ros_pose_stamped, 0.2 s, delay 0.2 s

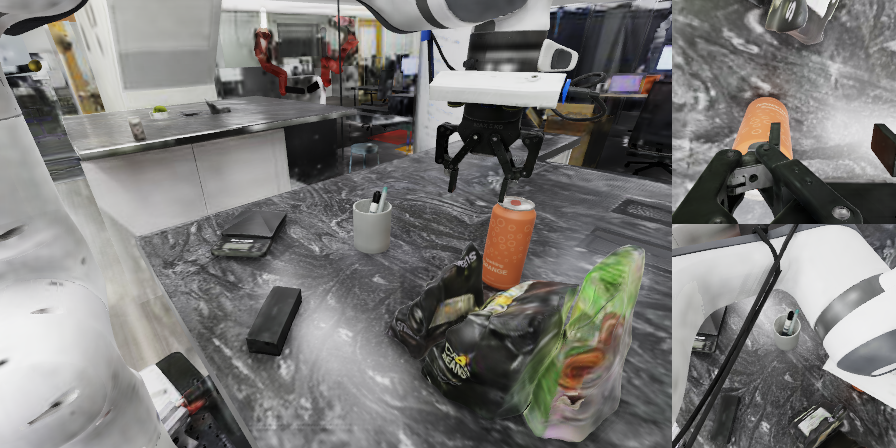R 512 -224 185, 0 3 -100, -13 99 3, 70. Camera 11 -383 385, 66 60 -45, 66 -75 -4
pose: {position: {x: 0.5124, y: -0.2240, z: 0.1855}, orientation: {x: -0.066, y: 0.998, z: 0.016, w: 0.003}}
gripper: {position: 0.0695}

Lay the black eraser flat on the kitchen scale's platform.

pose: {position: {x: 0.4459, y: -0.1852, z: 0.1770}, orientation: {x: -0.101, y: 0.995, z: 0.000, w: -0.020}}
gripper: {position: 0.0699}
